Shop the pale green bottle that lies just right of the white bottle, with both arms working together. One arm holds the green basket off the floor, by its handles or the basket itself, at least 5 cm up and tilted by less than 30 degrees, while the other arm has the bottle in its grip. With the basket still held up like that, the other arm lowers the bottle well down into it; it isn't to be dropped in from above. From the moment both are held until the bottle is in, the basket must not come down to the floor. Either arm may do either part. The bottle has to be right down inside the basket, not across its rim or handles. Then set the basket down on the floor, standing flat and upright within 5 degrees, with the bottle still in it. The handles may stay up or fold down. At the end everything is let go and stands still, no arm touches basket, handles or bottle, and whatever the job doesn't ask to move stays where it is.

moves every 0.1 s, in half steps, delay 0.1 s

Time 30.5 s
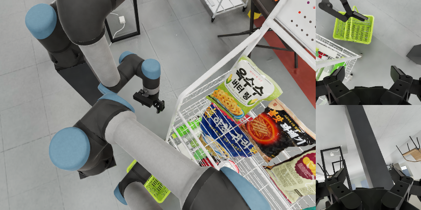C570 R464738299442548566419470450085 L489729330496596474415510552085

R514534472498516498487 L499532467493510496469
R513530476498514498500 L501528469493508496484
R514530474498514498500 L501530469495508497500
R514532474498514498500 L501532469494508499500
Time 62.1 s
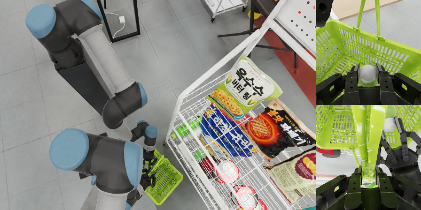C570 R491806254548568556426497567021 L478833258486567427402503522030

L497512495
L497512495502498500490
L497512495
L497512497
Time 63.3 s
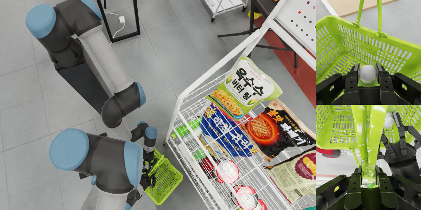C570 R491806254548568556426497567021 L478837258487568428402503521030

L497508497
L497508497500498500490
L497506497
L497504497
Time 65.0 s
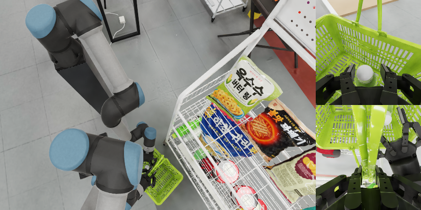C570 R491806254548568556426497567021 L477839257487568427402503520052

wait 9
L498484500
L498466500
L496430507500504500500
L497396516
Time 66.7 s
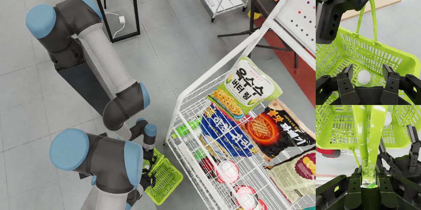C570 R491806254548568556426497567021 L477826260486568428402503522056

L495394540
L496428526
L499458514
L501476506
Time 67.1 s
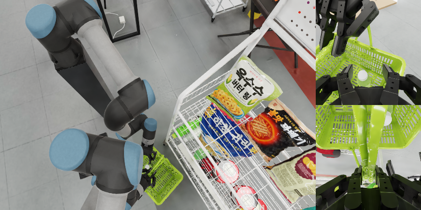C570 R491806254548568556426497567021 L476811266484569429403503525056

L502486502
L500492500
hold
hold
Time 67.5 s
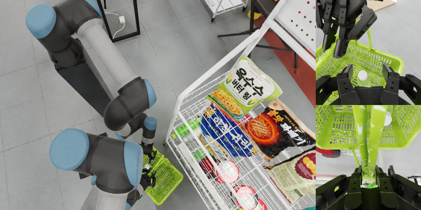C570 R491806254548568556426497567021 L476808267484569429403504526056

hold
L500504498
L500504498
L500504498
L498504500
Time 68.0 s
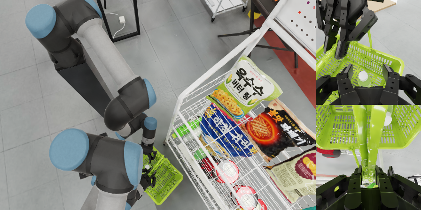C570 R491806254548568556426497567021 L477808267484569429403504525056

L498506502
L497506503
L497504503
L497504503
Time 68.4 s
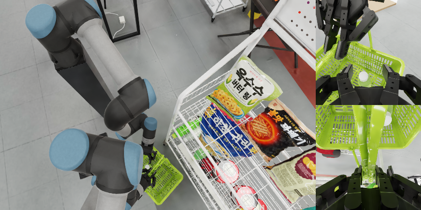C570 R491806254548568556426497567021 L477808266484569429403504525056

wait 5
R500512500
R500524500
R500536500
R500544500
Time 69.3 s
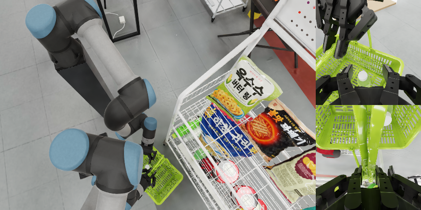C570 R490807254548568556426497567021 L476809267484569429403504525056

R500548500
R500550500
R500550500
R500548502
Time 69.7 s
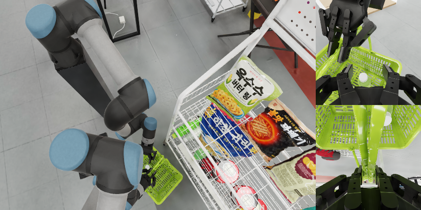C570 R490813254548568556426497567021 L476809267484569429403504525056

R500546502
R500542502
R500540502
R500536500
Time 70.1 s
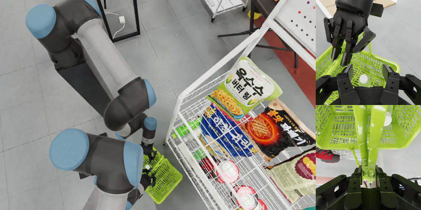C570 R490818254548568556426497567021 L476809267484569429403504525056

R500534500
R500530500
R500528502
R500526502
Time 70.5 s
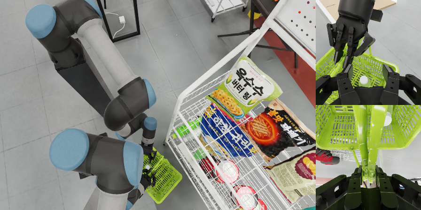C570 R490822254548568556426497567021 L476809267484569429403504525056

R502522502
R500520502
R500518500
R500518500
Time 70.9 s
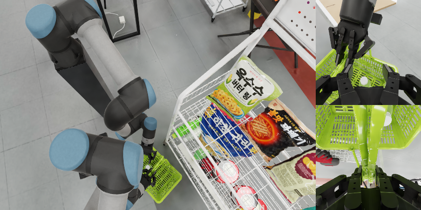C570 R490824254548568556426497567021 L476809267484569429403504525056

R500516502
R500514502
R502512502
R500512502
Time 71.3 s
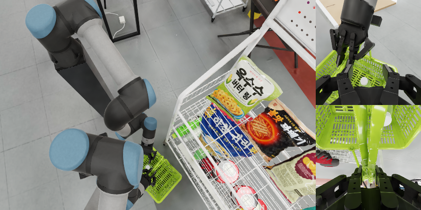C570 R490826254548568556426497567021 L476809267484569429403504525056

R500510500
R500510500
R500510502
R502510502
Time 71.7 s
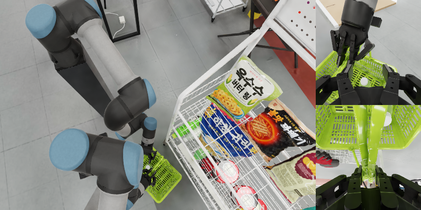C570 R490827254548568556426497567021 L476809267484569429403504525056

R502512502
R500512502
R500512502
R500510502
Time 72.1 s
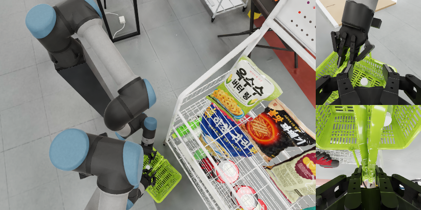C570 R490828254548568556426497567021 L476809267484569429403504525056

R500510500
R500510500
R500508500
R500506500
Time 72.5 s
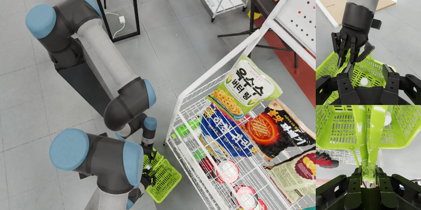C570 R490829254548567556426497567021 L476809267484569429403504525056

R500504500
hold
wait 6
R500502498500500500540
R500502498500500500540
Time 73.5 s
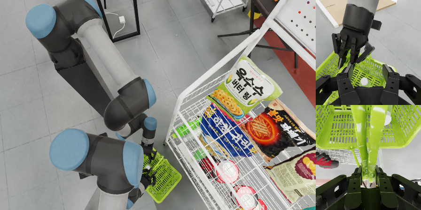C570 R491829254548567556426497567021 L476809267484569429403504525056

R500502498500500500540
R500500498500500500540
R500500500500500500539
R500500500500500500524
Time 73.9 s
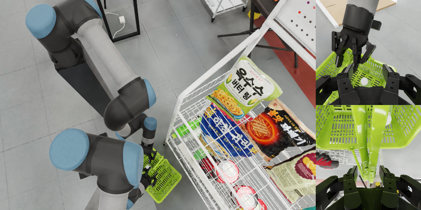C570 R491829254548567556426497567049 L476809267484569429403504525056

R500500500500500500510
R500500500500500500505
hold
hold
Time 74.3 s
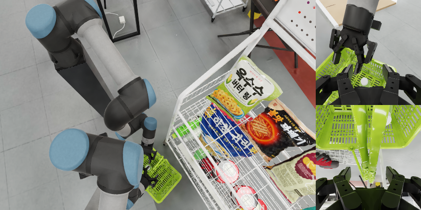C570 R491829254548567556426497567066 L476809267484569429403504525056

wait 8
R493488492
R487476485
R477450472
R467428462
R468416460
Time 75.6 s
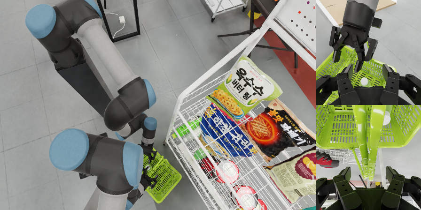C570 R489827253548567556426497567066 L476809267484569429403504525056

R469412463
R477432472
R486452481
R490472488
